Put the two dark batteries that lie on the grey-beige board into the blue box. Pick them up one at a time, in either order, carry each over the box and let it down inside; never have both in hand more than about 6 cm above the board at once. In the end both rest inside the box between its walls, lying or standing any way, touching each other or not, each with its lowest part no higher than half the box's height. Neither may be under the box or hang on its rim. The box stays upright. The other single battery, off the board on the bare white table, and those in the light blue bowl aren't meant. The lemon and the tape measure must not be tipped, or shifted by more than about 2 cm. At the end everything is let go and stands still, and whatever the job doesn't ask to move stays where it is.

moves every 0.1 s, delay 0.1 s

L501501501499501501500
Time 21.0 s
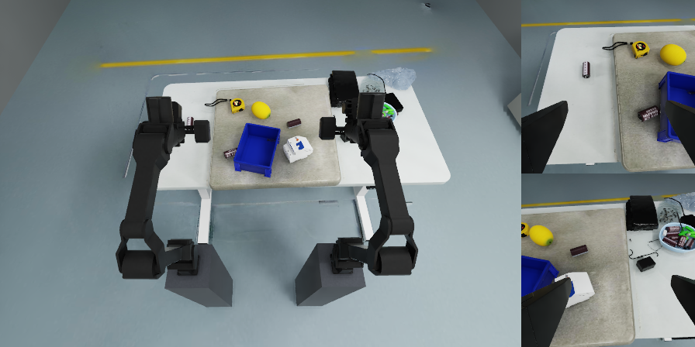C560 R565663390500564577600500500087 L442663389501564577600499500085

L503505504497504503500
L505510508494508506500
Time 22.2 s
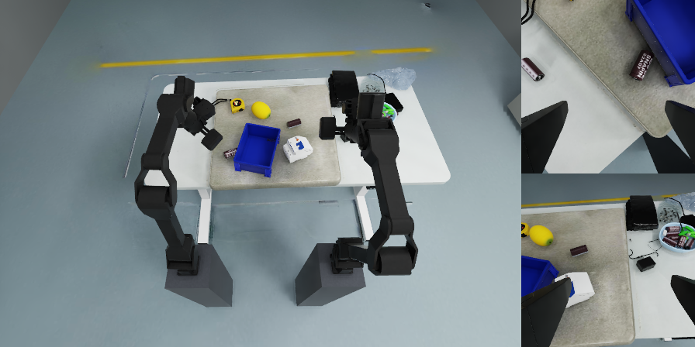C560 R565663390500564577600500500087 L453691403518593531567511427085

L512532505489523503500
L511528504491521501500
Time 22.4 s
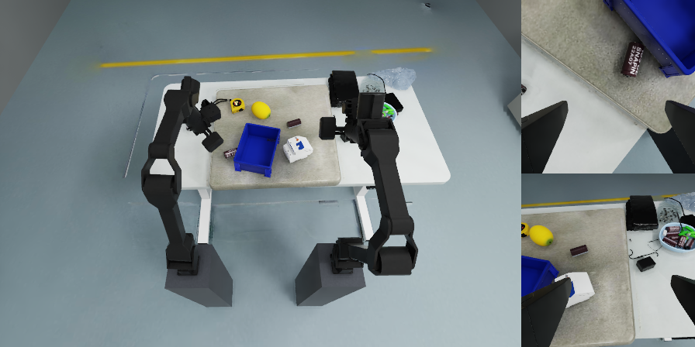C560 R565663390500564577600500500087 L455698404521596520554505416085

L509523502492517500500
L506516501494512500500
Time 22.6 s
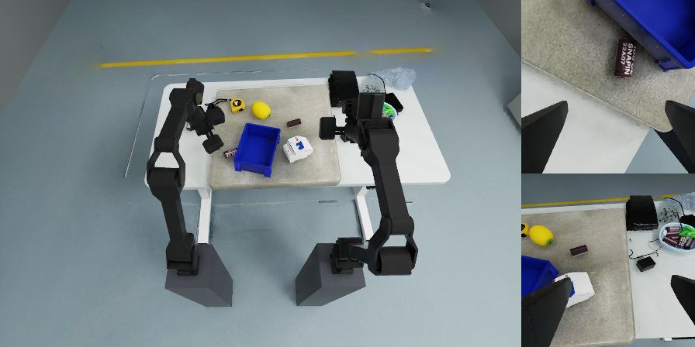C560 R565663390500564577600500500087 L457702405523596513546501411085

L504510501497507500500
L502504500
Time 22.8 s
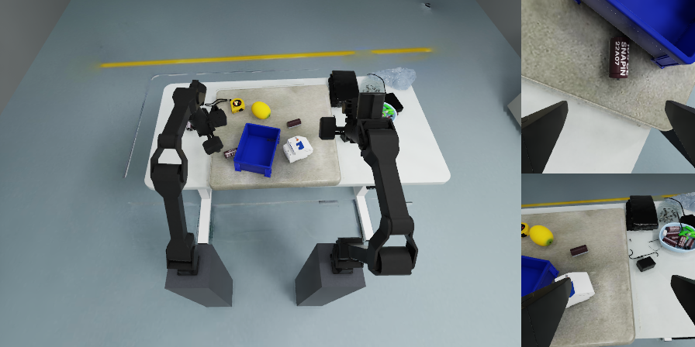C560 R565663390500564577600500500087 L458705405524597507538497408085

hold
hold
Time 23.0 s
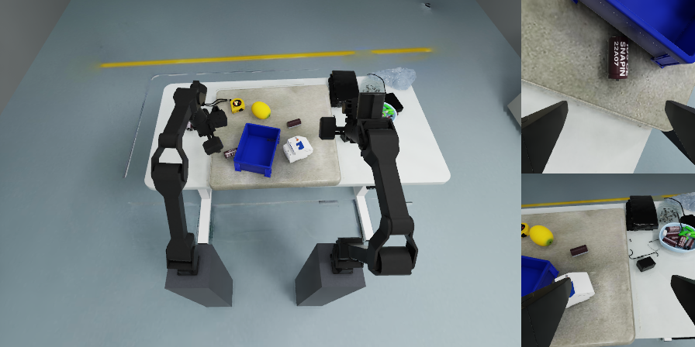C560 R565663390500564577600500500087 L458705405524597507538497407085

hold
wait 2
L503505501500500500473
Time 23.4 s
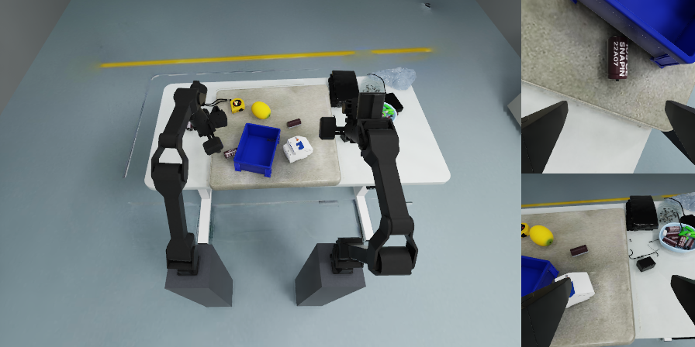C560 R565663390500564577600500500087 L458705405524597507538497407085

L506510500500501500473
L507514500500501500486
